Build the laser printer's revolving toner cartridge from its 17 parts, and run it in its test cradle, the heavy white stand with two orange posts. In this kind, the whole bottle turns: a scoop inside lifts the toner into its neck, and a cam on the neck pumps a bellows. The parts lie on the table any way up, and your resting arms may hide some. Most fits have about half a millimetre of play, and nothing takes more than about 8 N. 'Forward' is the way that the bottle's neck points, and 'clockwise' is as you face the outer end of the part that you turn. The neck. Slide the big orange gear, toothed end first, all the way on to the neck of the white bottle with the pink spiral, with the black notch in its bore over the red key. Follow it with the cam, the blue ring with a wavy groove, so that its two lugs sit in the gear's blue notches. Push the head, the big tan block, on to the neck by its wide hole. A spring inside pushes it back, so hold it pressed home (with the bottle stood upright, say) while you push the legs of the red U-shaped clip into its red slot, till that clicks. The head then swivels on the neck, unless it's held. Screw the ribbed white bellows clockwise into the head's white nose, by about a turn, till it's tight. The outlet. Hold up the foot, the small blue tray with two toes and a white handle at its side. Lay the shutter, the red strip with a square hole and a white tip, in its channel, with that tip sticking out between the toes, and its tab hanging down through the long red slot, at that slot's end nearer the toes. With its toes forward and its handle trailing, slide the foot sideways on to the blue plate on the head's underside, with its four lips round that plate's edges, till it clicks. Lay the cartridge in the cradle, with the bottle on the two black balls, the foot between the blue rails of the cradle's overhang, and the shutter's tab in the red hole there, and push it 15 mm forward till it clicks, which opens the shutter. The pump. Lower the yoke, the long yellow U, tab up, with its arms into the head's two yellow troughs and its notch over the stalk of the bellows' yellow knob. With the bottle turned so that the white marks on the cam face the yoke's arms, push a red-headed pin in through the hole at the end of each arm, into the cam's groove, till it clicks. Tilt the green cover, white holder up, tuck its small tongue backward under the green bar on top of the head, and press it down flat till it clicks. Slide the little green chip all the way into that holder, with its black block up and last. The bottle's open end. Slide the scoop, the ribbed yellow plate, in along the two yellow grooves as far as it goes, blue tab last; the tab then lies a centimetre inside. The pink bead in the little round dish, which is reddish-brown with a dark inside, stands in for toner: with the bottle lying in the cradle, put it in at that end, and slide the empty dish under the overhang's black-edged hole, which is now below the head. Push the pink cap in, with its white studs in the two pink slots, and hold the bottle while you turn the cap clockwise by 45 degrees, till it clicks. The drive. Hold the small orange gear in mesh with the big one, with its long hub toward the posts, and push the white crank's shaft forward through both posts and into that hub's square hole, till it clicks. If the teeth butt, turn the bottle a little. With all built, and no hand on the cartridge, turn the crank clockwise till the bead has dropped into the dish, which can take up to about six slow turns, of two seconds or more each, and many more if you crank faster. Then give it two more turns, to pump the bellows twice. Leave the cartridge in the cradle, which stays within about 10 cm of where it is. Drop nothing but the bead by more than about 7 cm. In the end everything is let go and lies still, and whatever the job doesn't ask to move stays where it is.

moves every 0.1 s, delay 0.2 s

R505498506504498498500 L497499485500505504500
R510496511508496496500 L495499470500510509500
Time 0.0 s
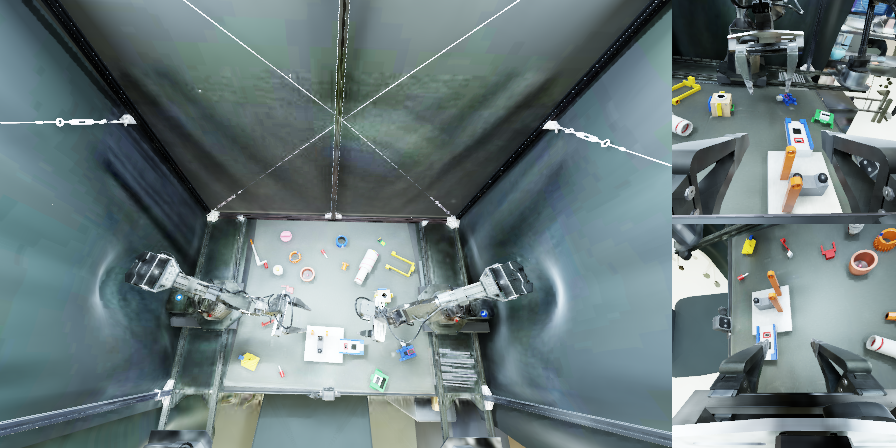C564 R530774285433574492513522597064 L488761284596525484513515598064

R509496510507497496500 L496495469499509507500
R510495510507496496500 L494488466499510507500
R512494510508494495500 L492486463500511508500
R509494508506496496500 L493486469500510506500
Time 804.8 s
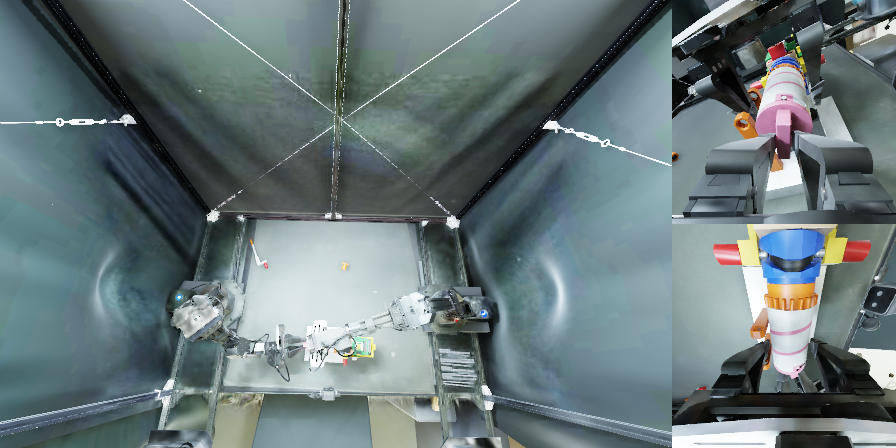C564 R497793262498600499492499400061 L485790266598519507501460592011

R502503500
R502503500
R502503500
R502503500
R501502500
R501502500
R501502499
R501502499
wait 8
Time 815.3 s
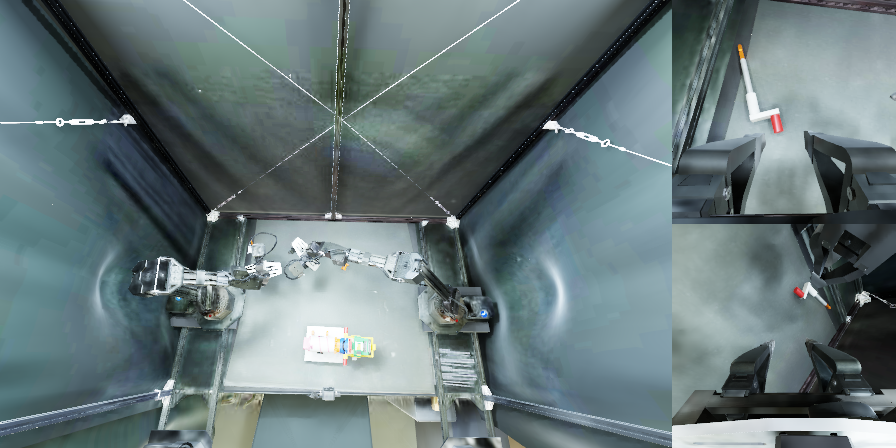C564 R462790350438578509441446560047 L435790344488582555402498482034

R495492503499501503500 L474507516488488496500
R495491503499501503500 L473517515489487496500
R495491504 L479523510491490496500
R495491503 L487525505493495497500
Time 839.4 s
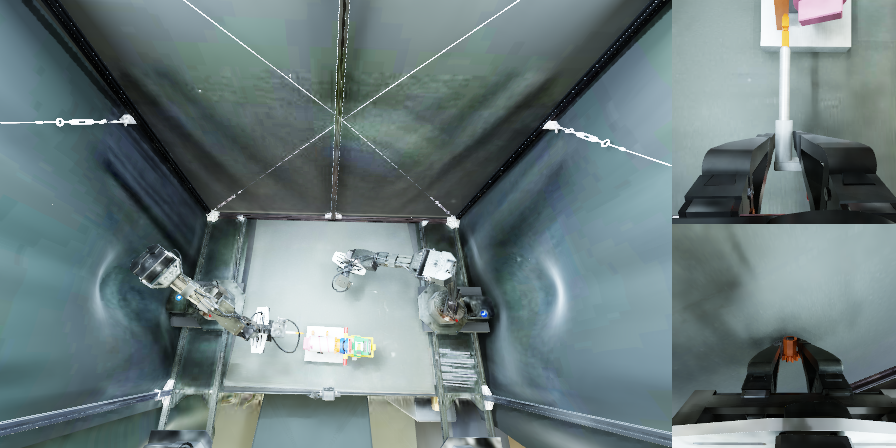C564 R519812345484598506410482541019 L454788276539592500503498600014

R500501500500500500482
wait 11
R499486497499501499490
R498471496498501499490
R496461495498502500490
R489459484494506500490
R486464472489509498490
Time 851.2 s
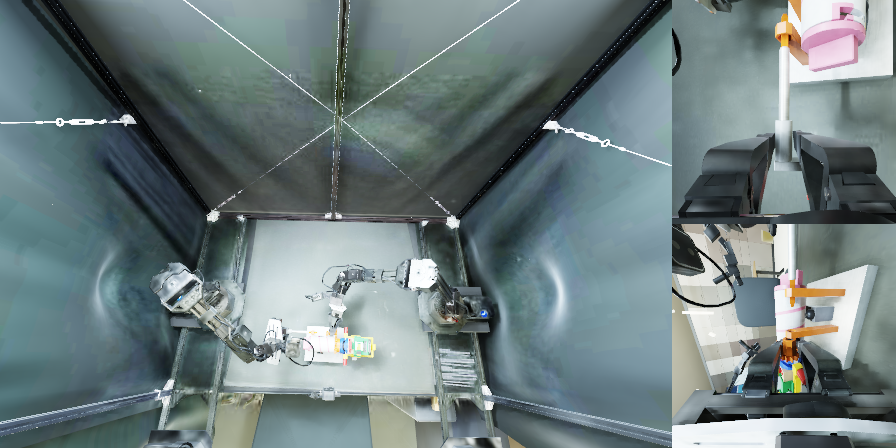C564 R504788274474531408505595531018 L467787277541584537503459591014

R501503499 L509500500
R501504499 L509499500
R501504499 L508499500
R501503499 L509499500
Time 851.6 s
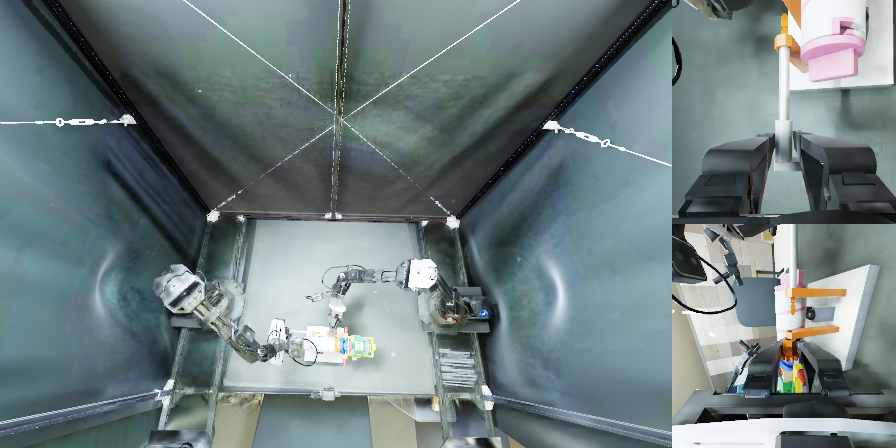C564 R504788273474531408505595531018 L470788277541584537503459591014

R501503499 L507499501
R501504500 L507500501
R500503500 L507499500
R501503500 L506499500
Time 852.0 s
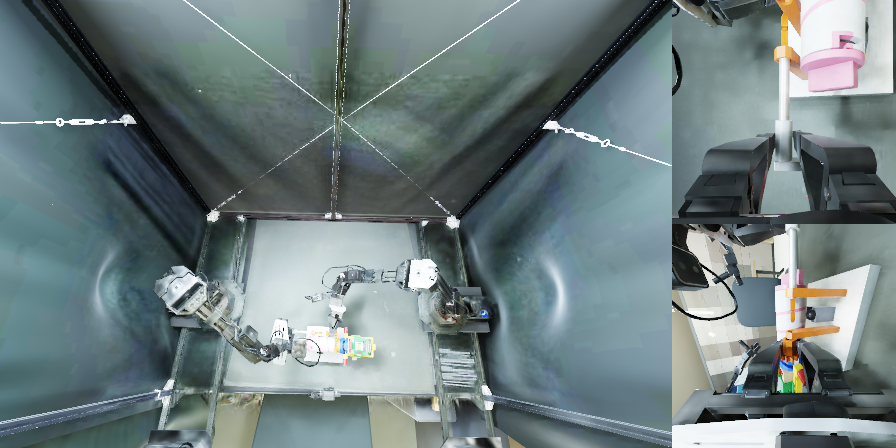C564 R504788273474531408505595531018 L472788276541584537503459591014

R501503500 L503499500
R501503500
R500502500
R500503500
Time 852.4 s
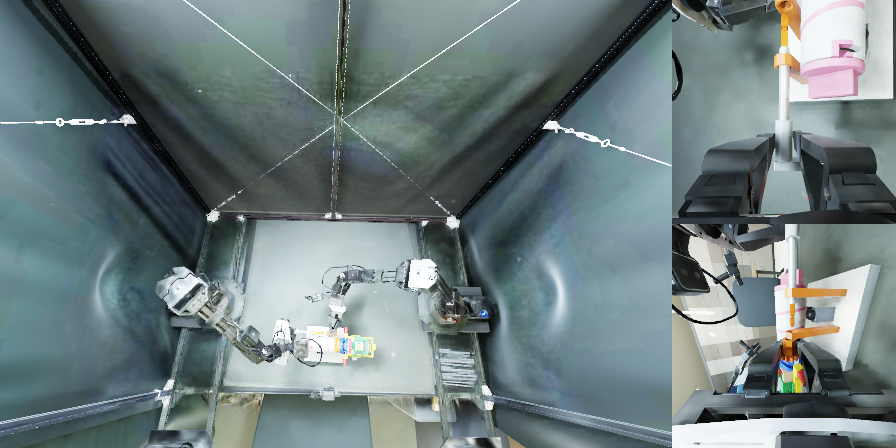C564 R504788273474531408505595530018 L474788276541584537503459591014

R501503500
R501503500
R500503500
R500503500
R501503500
R501502500
R500503500
R500503500
R501502500
R501502500
R500503500
R500503500
R501502500
R501502500
hold
R500503500
R500503500
R501502500
R500500500
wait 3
R501501502500499499490
R501500503500497498490
R500501504500497498490
R499500504
R497499504
R497499504
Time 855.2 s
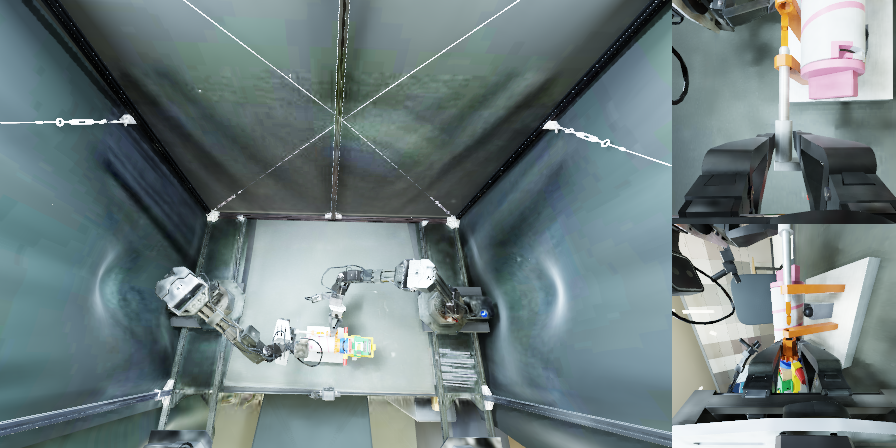C564 R505789273478531408507595530017 L474788276541584536503459591014

R496498504
R497497504
R497497504
R497497504
R497497504
R497497504
R497497504
R497497504
R497498503
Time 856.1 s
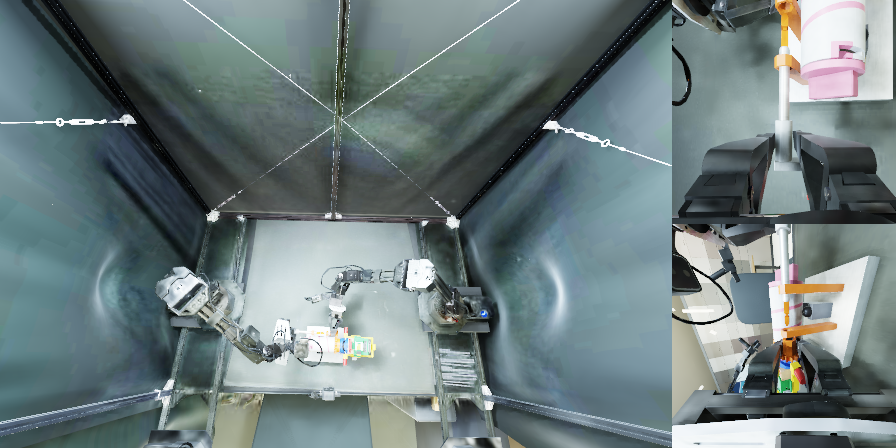C564 R505790273478531408507595530017 L474788276541584536503459591014

R498498502
hold
hold
hold
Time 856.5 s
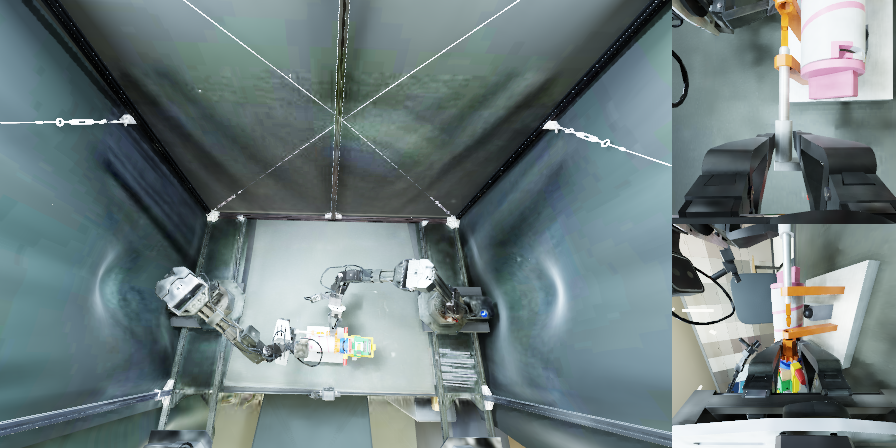C564 R505789273478531408507595530017 L474788276541584536503459591014

R499499500500501500490 L501500500
R499499499500502501490 L502500500501501500490
L504499500
L506499500
R500499499 L508499500
L508500500
L509501500
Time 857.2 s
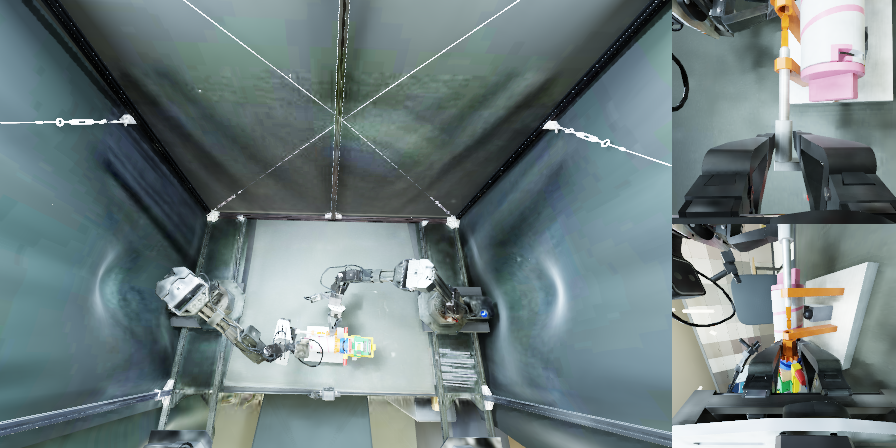C564 R504789273477531408507595530017 L475787276541584536504459591014

L509500499
L508500500
L508500500
L509500501
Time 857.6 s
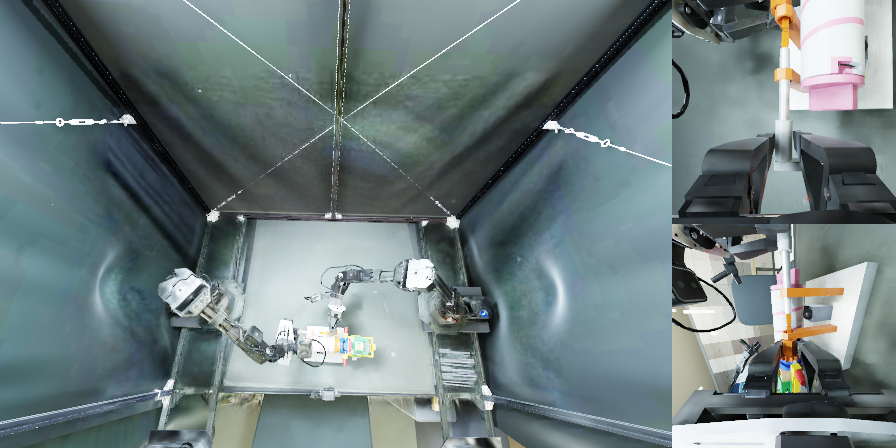C564 R504789273477531408507595530017 L477787276541584537504458591014

L510500500
L507500501
R500500500 L500500500
hold
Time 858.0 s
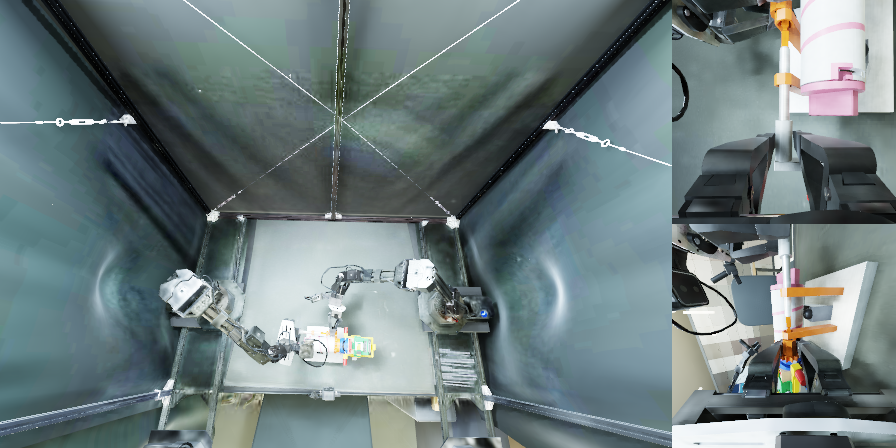C564 R504789273476531408507595530017 L478787276540584537504458591014

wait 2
R500499499 L499500499
R500499499499500499490 L498500500
R500498499 L498499500
R499498499 L497499499
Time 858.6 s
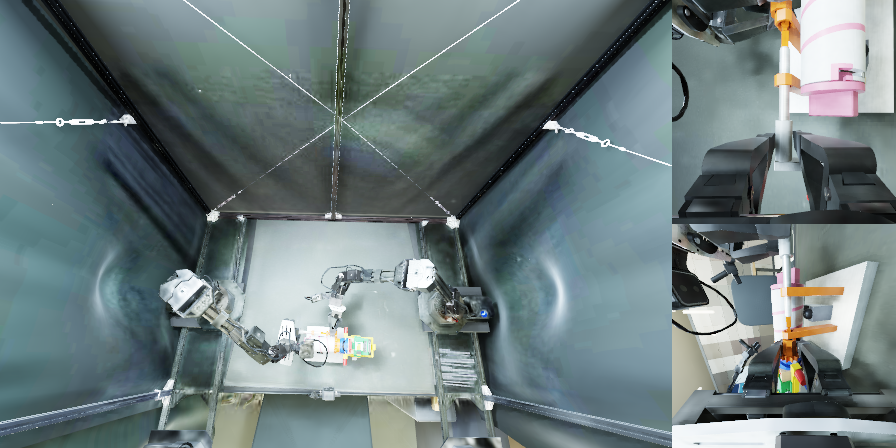C564 R504789273476531408507595530017 L478787276540584537503458591014

R499498499 L497499499
R499498499 L497499500
R500498499 L497499500
R500498499 L498499499
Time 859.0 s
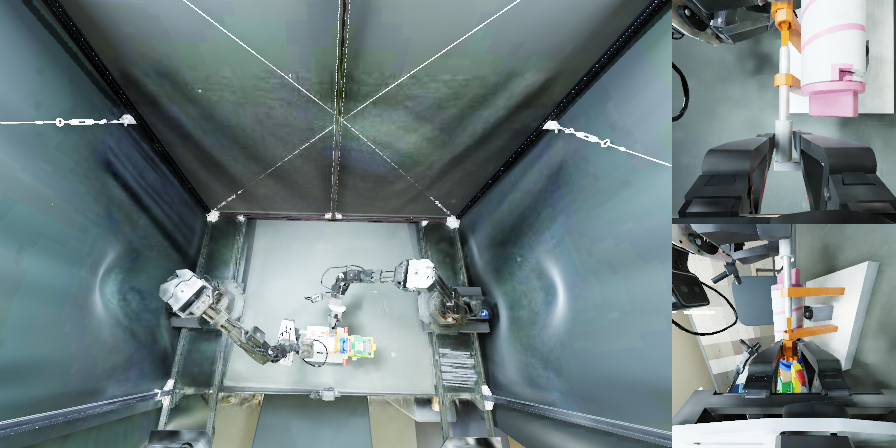C564 R504789273476531408507595530017 L478787276541584537503458591014

L498499499
L498499499
L498499499
L498499499
L498499499
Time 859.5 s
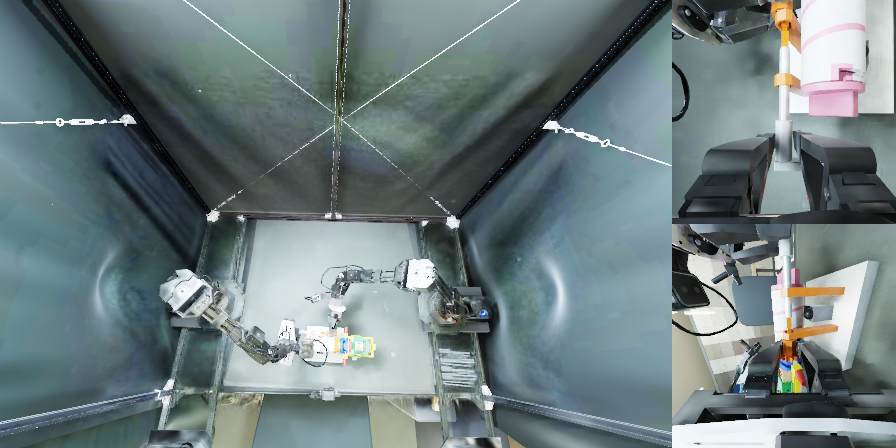C564 R504789273476531408507595530017 L478787276541584537503458591014

L498499499
L498500499
hold
hold
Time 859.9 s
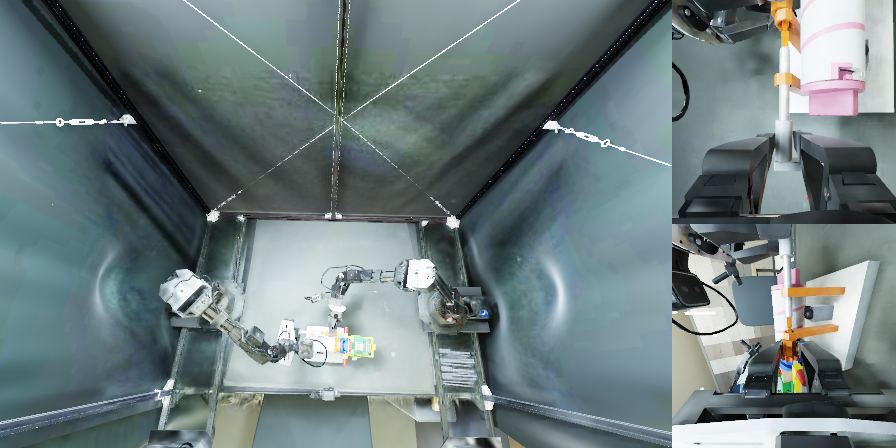C564 R504789273476531408508595530017 L478787276541583537504458591014

hold
R500501500500498501490 L500500500
L501501499
L503501499
R500503500 L504501499
R499504500 L506501499
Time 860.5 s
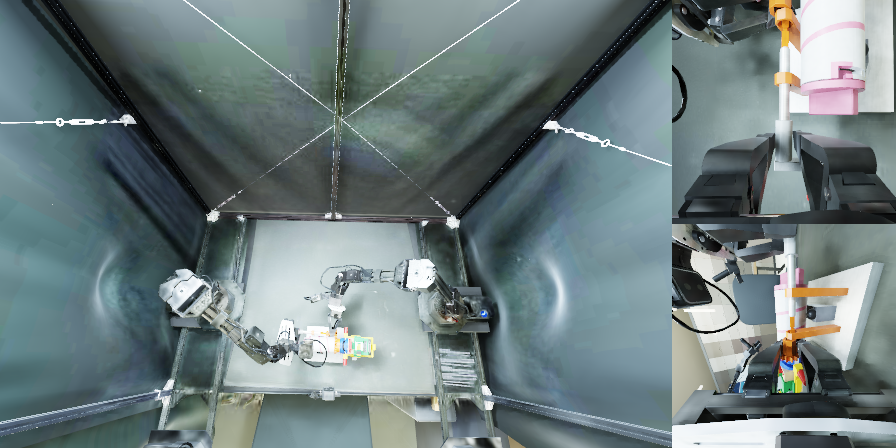C564 R504788273477530407506595530017 L478787276541583537504458591014

R500504500 L507501499
R500503500 L508501499
R499503500 L510501499
R499503500 L511501499
R499503500 L511501499
R500500500 L500500500
hold
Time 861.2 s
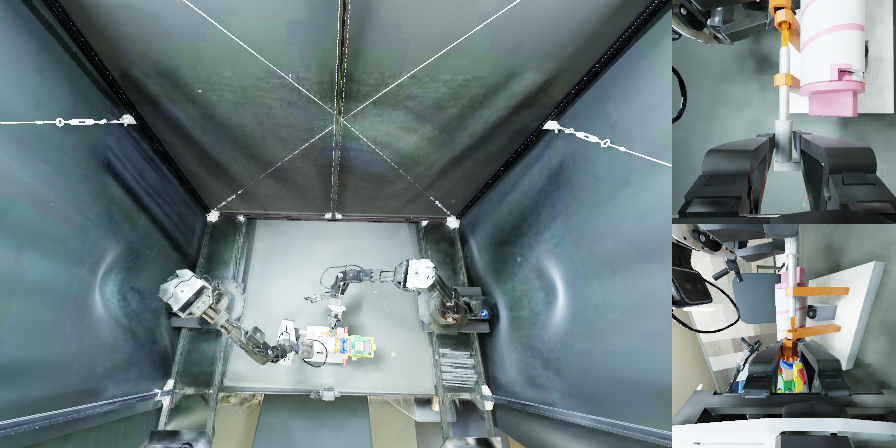C564 R505788273478530407506595530017 L478787276541583537503458591014

hold
hold
hold
R502502501
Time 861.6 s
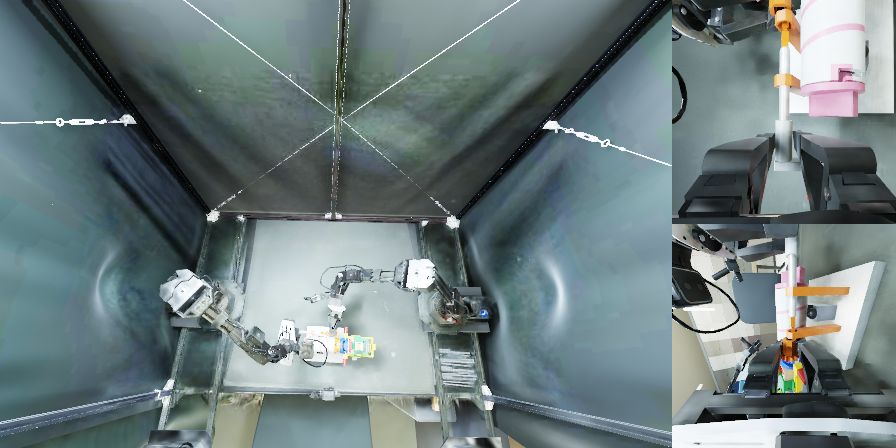C564 R505788273478530407506595530017 L478787276541583537503458591014

R503503501 L500501500
R502503502
R503505501 L500501500501500500490
R502505501
R502505499
R502504498
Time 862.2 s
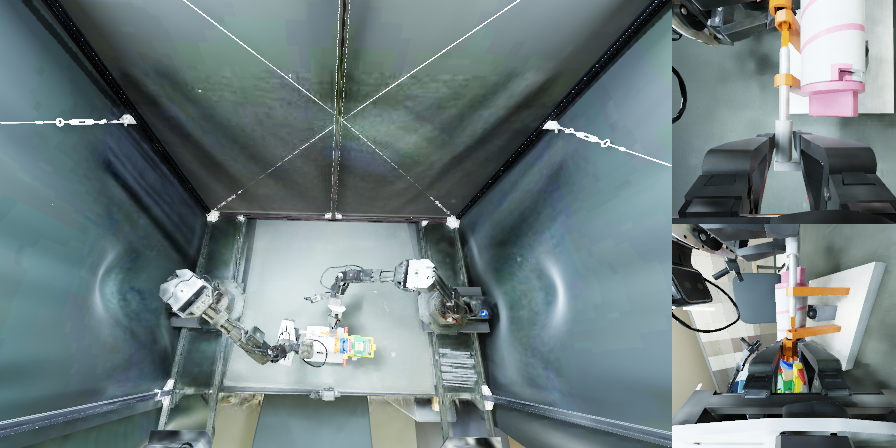C564 R504788273478530407505595530017 L478787276541583537503458591014

R502504498
R502504499
R502505498
R502505498
R502504498
R502504498
R502505498
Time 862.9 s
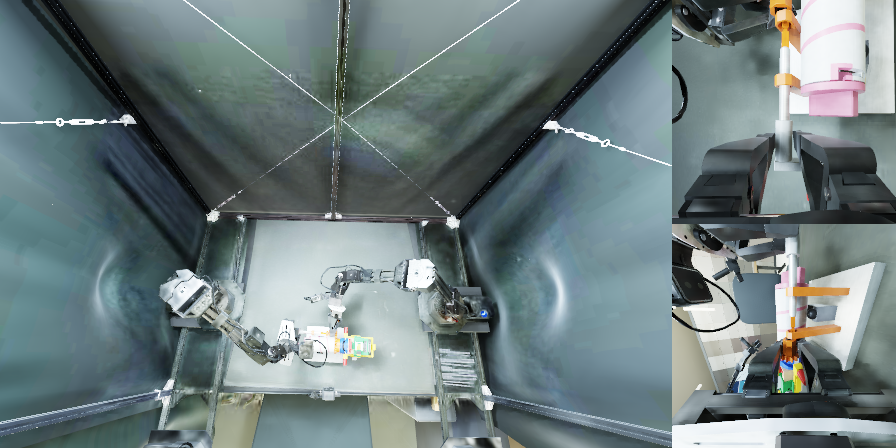C564 R504788273477530407505595530017 L478787276541583538503457590014

R502505498
R502504498
R502504498
R502504498
R502502500 L499501499
R503501502 L497501500
R503502502 L495501500
R504502503 L494501500
R504503502 L494501501
R504504502 L494501501
R503504501 L495501501
R503505501 L495500500
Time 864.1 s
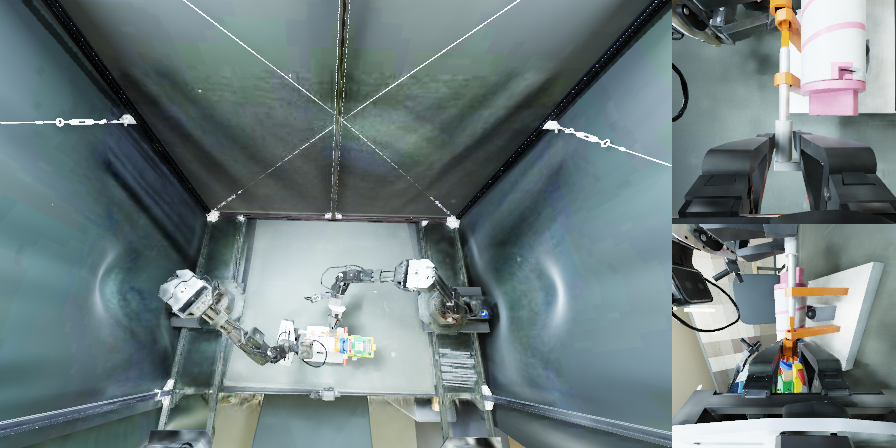C564 R504788273477530407505595530017 L478787276541583538503457590014

R503504501 L495500500
R503504501 L495500501
R503504501 L495500501
R503504501 L495500501
R503504501 L495500501
R503504500 L495500501
R502502500 L496501500
L498501500
hold
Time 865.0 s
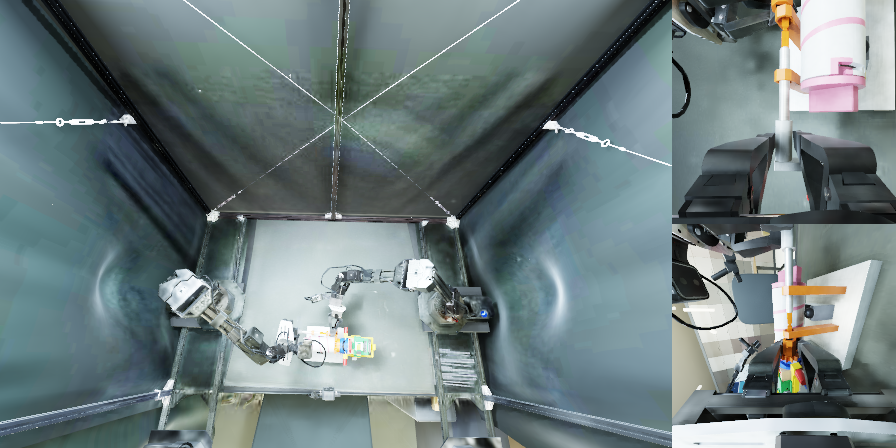C564 R505789273477530407505595530017 L477787276541583538503457590014

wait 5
R500500500501500500490
R500500499
R500500498
R499499497
R499499498
R499499498
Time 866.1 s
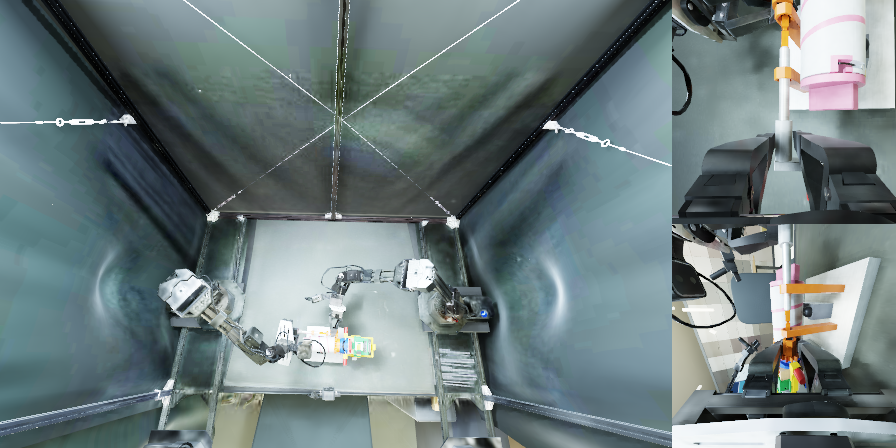C564 R505790273478531408506595530017 L477788276541583538503457590014

R499499498
R499499498
R500499497
R500499497
R500499498
R500498498
R500498498
R500498498
R500498498
R500498498
R500498498
R500498499
R500498499
R500498499
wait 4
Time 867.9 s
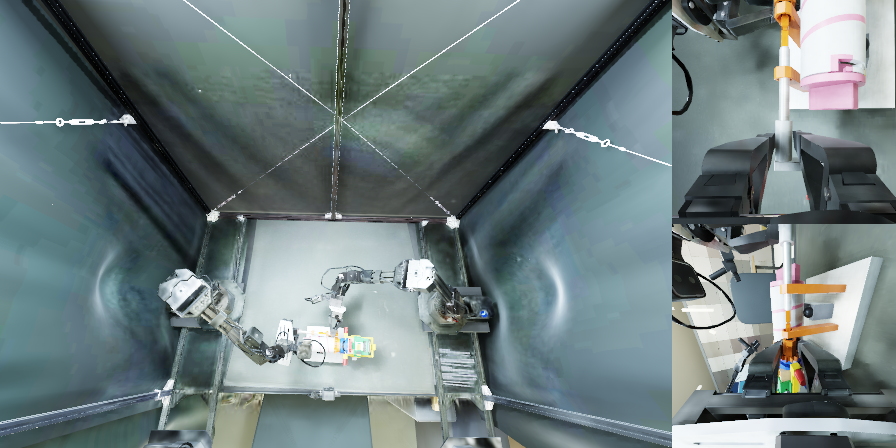C564 R505790272478531408506595530017 L477788276541583538503457590014

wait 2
R499500501 L501500500
L503500500
L504500500
R499499500 L504500500
L504500500
L504500500
L504500499
L504500499
L504500499
L504500499
L504500499
L503500499
L502500500
hold
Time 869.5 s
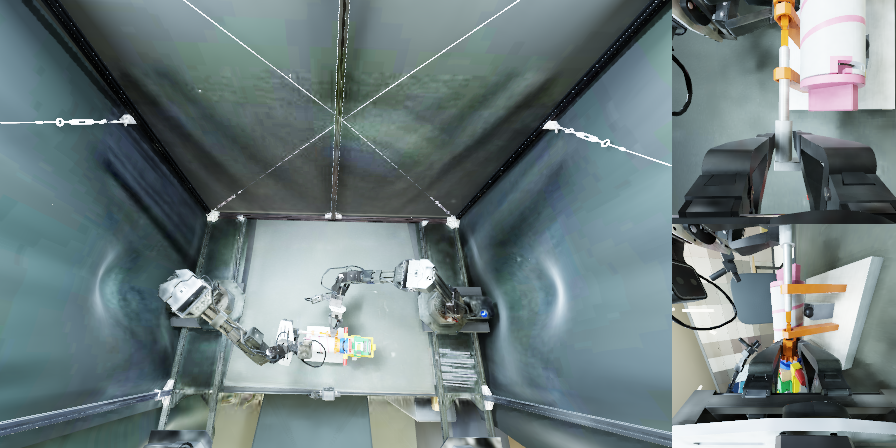C564 R505790272478531408506595530017 L477788276541583538503457590014

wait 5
L503500500
L504500500
L505500500
L505500500
L504500500
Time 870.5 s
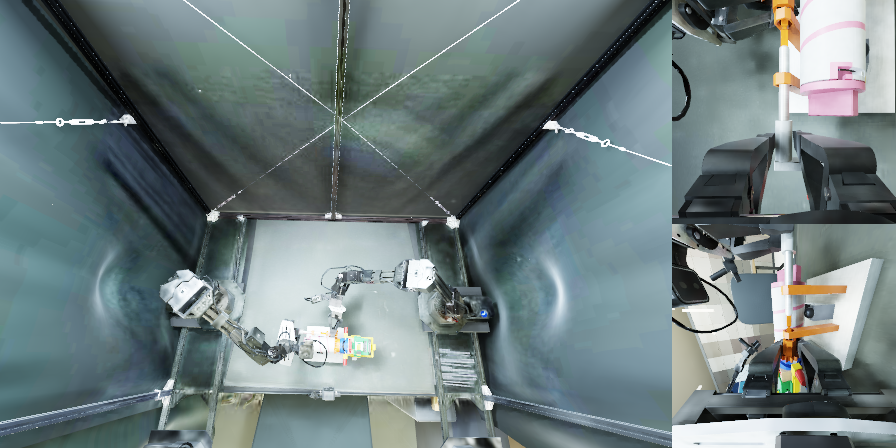C564 R505789272478531408506595530017 L478788276541583538503457590014

L504500500
L504500500
L504500500
L503500500
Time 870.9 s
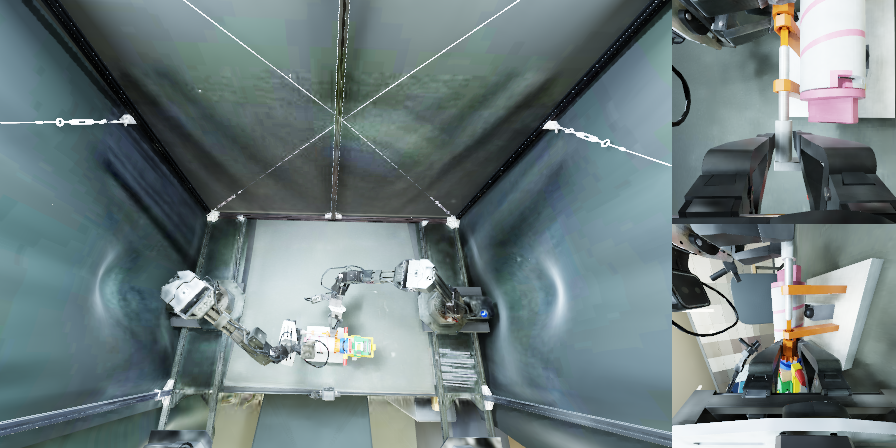C564 R505789272478531408506595530017 L480788276541583538503457590014

hold
hold
hold
L502500500
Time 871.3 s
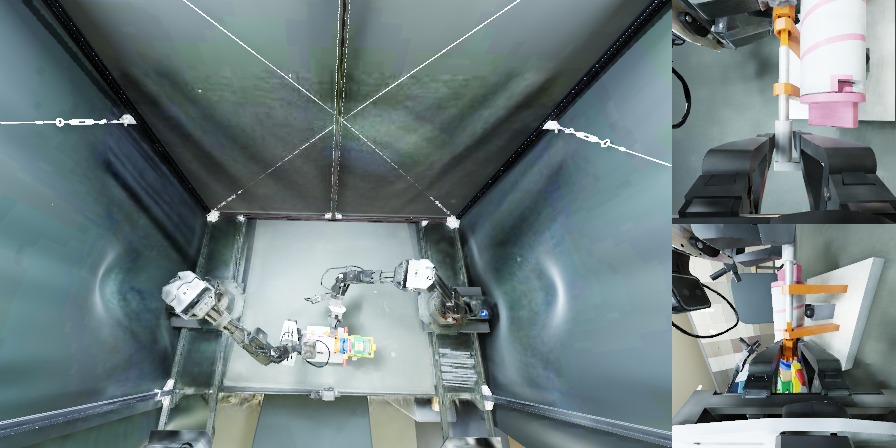C564 R505789272478531407506595530017 L480788276541583538503457590014

R499501501 L504499500
R498501501 L506499500
R497500501 L507500499
R497500501 L506499500
R497501500 L506500500
R497501501 L506499499
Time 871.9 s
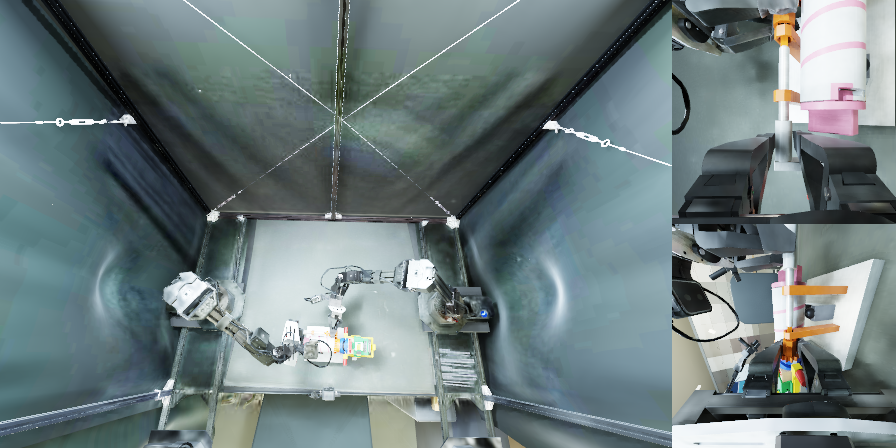C564 R505789272478531408506595531017 L482788276540583538503457590014

R496501501 L506500500
R496501501 L506500500
R495501501 L506500500
R496501500 L507499500
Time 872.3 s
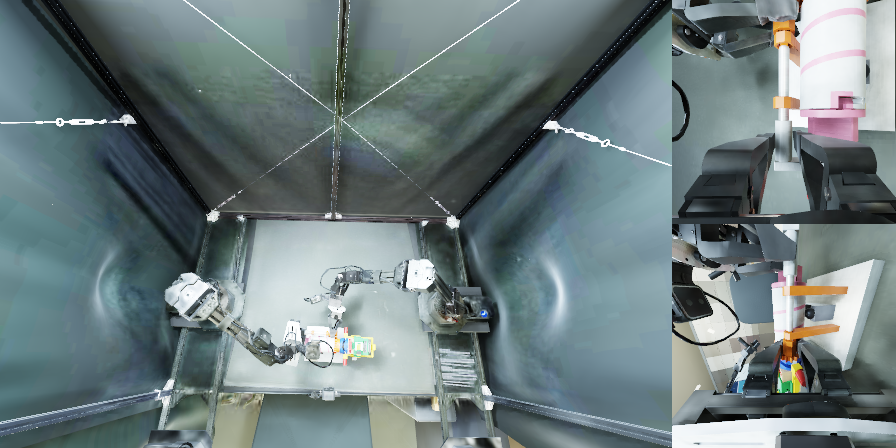C564 R505789272478532408506595531017 L483788276540583538503457590014

R496501501 L506500500
R496501501 L505500500
R496500501 L505500500
R497501501 L505500500
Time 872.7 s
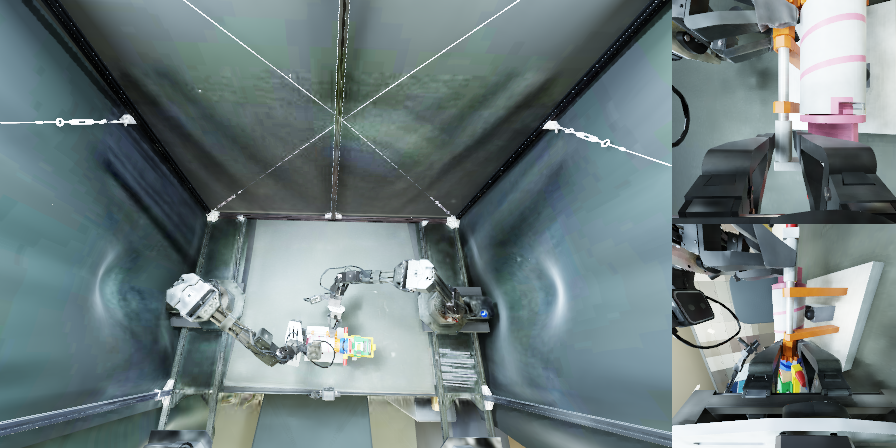C564 R504789272479532408506595531017 L484788276540583538503457590014

R497501501 L505500500
R497501501 L505499500
R497501501 L505500500
R497501501 L505500500
R497501500 L505500500
R497500500 L505500500
R497500500 L505500500
R497500501 L506499500
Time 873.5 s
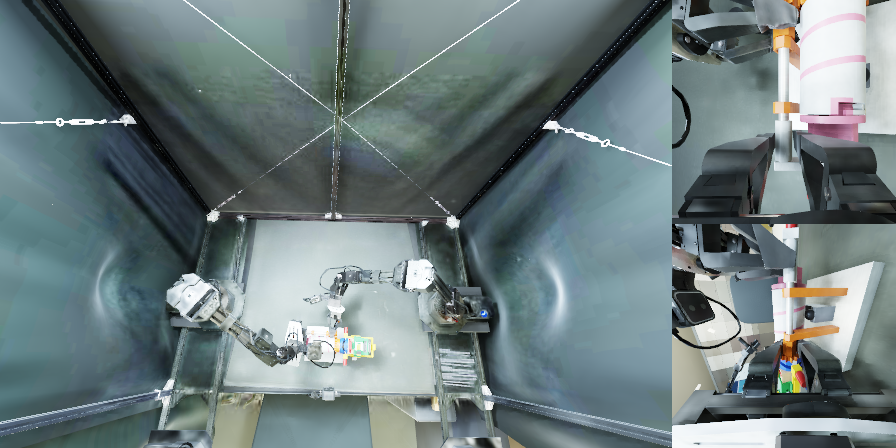C564 R504789272479531407506595531017 L484788276540583538503457590014

R497500501 L507498500
R497500501 L507498500
R497500501 L506498500
R497500501 L507497500
R497500501 L507497500
R497500501 L506497500
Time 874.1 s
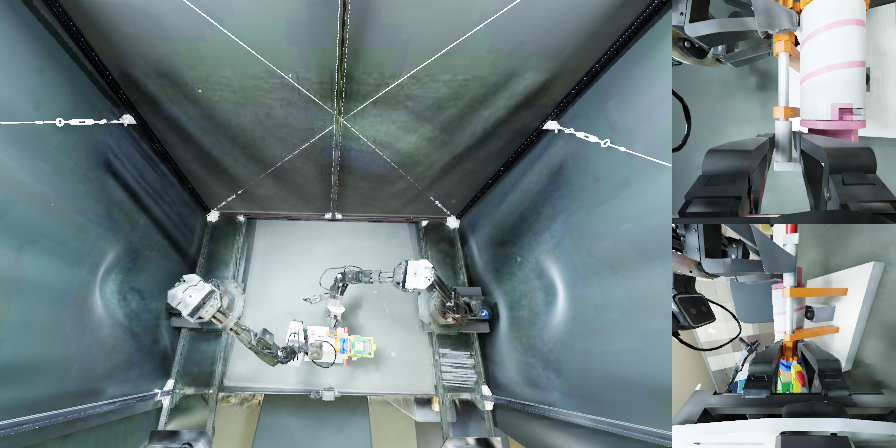C564 R504789272479531407506595531017 L485788276540583538504457590014

R497500501 L504497500
R497500501 L504498501
R497500501 L504498501
R497500501 L505497500
R497500501 L505497500
R497500501 L504498501
R497500501 L504498501
R496500501 L505497500
R495501501 L506497500
R495500501 L506497500
R494500501 L507497501
